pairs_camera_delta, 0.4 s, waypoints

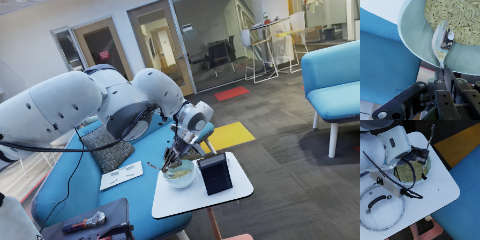R -70 223 999, -54 83 15, 43 42 -80, 5. Camera 601, -28 -90 -32

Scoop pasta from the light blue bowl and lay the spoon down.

position x=+17 y=-2 z=-8 rotation rx=-1.2 ry=+0.2 rz=-1.4 grip=-5
